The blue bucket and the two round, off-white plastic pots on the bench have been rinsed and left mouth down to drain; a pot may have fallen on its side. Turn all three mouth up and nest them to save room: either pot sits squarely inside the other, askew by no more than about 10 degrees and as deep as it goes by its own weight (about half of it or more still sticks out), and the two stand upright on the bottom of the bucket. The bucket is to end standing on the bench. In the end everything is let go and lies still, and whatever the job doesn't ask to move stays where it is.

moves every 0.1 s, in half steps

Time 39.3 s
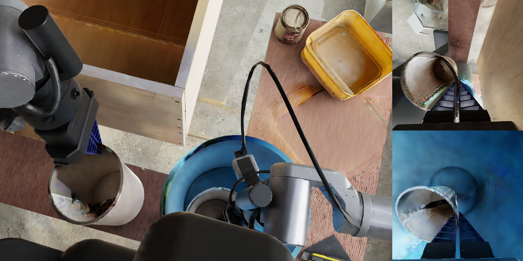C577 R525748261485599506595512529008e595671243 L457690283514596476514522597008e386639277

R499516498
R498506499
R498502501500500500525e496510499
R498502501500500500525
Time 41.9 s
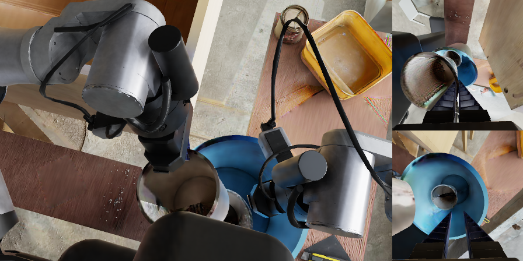C577 R533708267481598508594516531031e602649239 L497686279516596477514521597008e421638297

R590480565506504519500 L607504447
R590488563503506518500 L566538462504502513493
R582490557503506516500 L530570483509502524493
R561492544504504513500 L511588495510500533493
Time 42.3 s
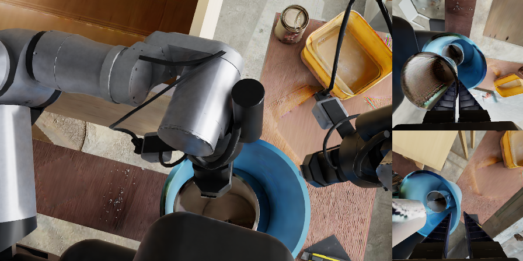C577 R550705278469595511591526531031e608648225 L509695272504598481513518598008e441638299

R548494534503504510500 L508590498510500534493
R524496518500502506500 L506586500509500531493e578502487
R508498506 L506578498509500529493e572502483
L502558501509500522493
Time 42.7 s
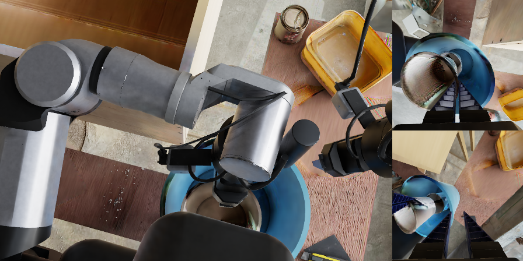C577 R555704282466593512591529530031e609648223 L510712271483598487510514598008e456640297

L502542501507500517493
L501520504502498508493
L501506502
hold
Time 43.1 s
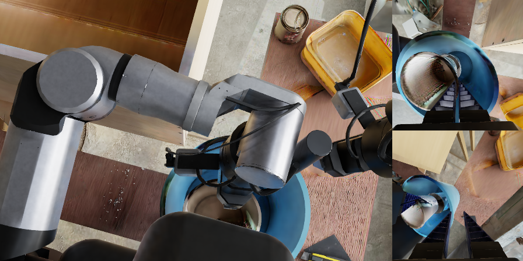C577 R555704282466593512591529530031e609648223 L510716272478597489509513599008e460641296

hold
hold
L503512497
L505524496
L503532497
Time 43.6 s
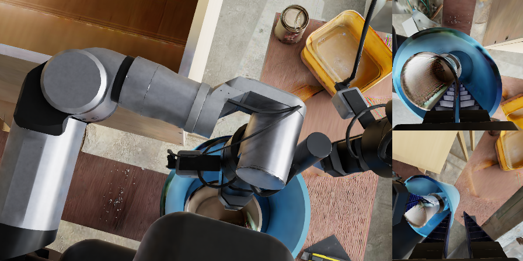C577 R555704282466593512591529530031e609648223 L511719271478597489508513599008e461643296

L501532498e510502497
L499532498e508502498
L498530501
L500530500
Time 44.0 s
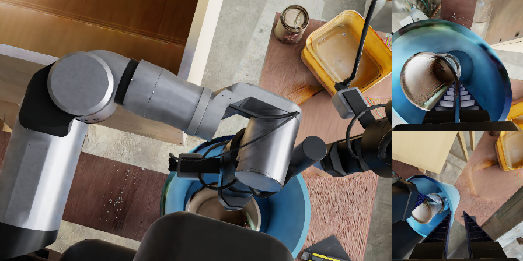C577 R555704282466593512591529530031e609648223 L511725271478597489508513599008e462644296

L499532498
L500532500
L500532500
L500518500
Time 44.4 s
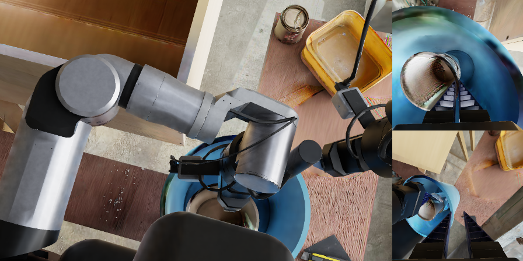C577 R555704282466593512591529530031e609648223 L511731271478597489508513599008e462647296

L499506498
hold
hold
L500502500501502502525
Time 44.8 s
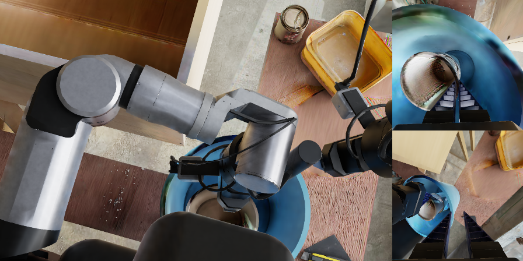C577 R555704282466593512591529530031e609648223 L511731271478597489508513599010e462648296

L500502500501502502525
L501500502502500499519
hold
hold
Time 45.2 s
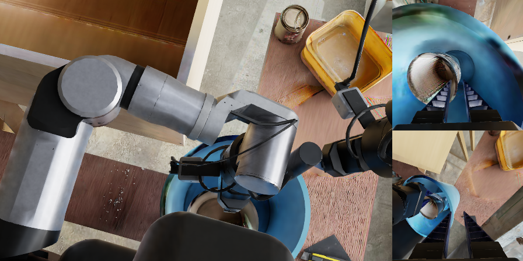C577 R555704282466593512591529530031e609648223 L511731271478597489508513599031e463648296

hold
hold
L499480504
L500462506
L501450504
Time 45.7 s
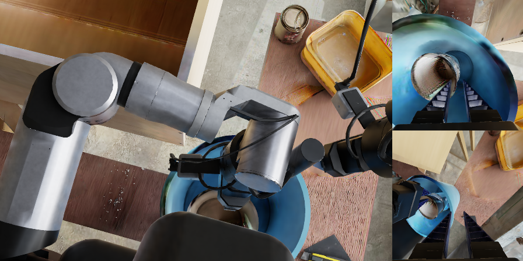C577 R555704282466593512591529530031e609648223 L511726272478597490508512599031e462645296

L501450504
L499436498497500497500
L500422492495500491500
L498418494494502481500
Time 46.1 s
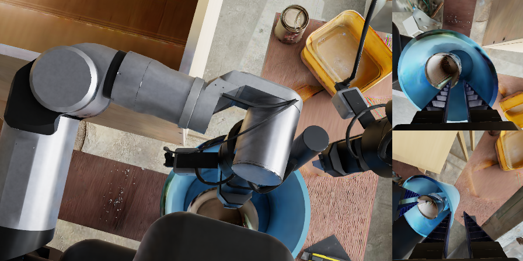C577 R555704282466593512591529530031e609648223 L511713272483598487509514599031e458638296

L496422499493502475500
L496440499494500479500
L495456497495500485500
L497480497498502492500
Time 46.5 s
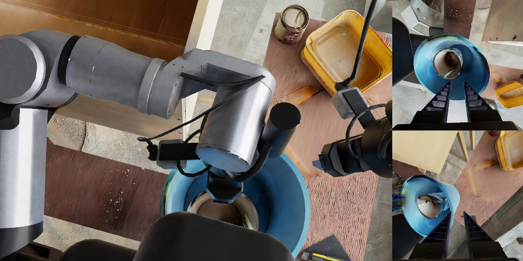C577 R555704282466593512591529530031e609648223 L510701272496599484511516598031e448634298

L499494498
hold
hold
hold
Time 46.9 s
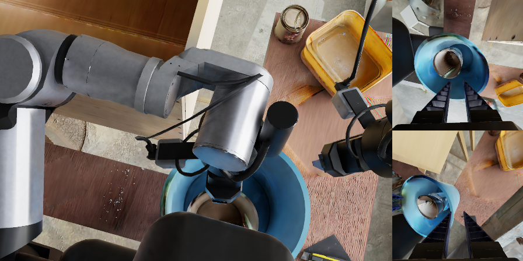C577 R555704282466593512591529530031e609648223 L510701272496599484511516598031e447634298

hold
hold
hold
hold
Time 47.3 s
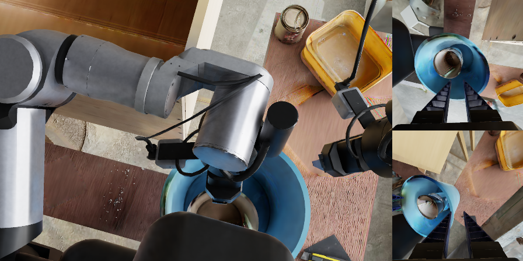C577 R555704282466593512591529530031e609648223 L510701272496599484512516598031e447634298

hold
hold
hold
hold
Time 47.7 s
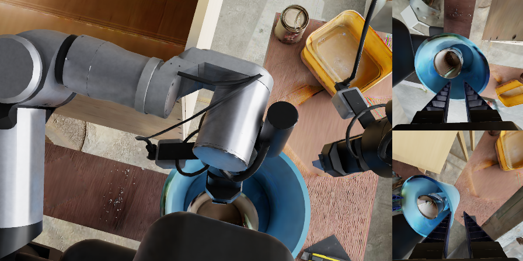C577 R555704282466593512591529530031e609648223 L510701272496599484512516598031e447634298

done
